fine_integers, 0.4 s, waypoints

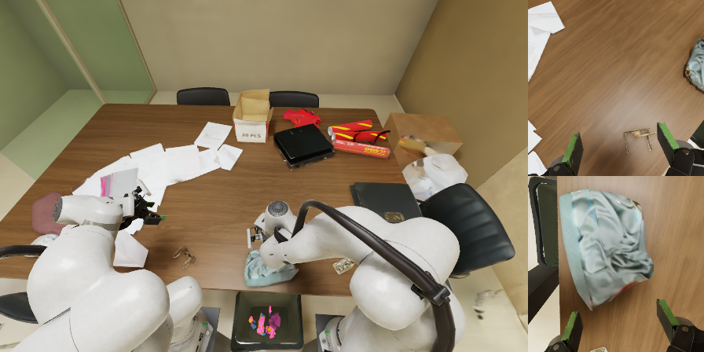R 310 -27 193, 0 0 -100, 97 25 0, 87. L 372 456 373, 47 -39 -79, -63 -78 0, 88. Camera -91 -12 1187, 63 4 -77, 6 -100 -1
31013,-2715,19330,19194,24854,55,8714,37182,45590,37251,26178,-9288,8972,8760

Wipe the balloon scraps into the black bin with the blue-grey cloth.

done
